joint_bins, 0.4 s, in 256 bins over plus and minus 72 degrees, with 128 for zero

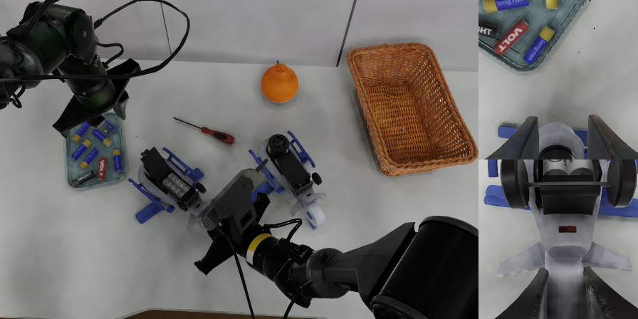R joints 55 122 -44 3 -39 0, 276 72 63, 48 66 -58, 81 -59 0, 16. L joints -10 112 -90 2 67 -63, 406 250 165, 7 -2 -100, 81 -58 7, 29. Camera 16 0 761, 48 4 -88, 7 -100 0

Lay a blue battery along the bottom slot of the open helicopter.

125 118 129 133 127 133 0 139 154 111 130 126 140 72
